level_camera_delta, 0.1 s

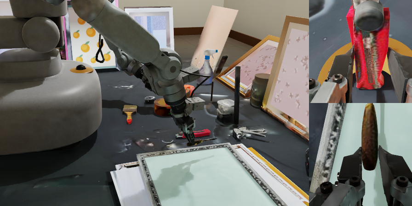R 123 494 867, 32 93 16, 45 0 -89, 15. L 61 513 1355, 71 48 -52, -61 4 -79, 30. Camera 600, 0 38 93, 100 0 0

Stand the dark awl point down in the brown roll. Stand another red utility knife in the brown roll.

R500500500500500500485 L500500499499500500514
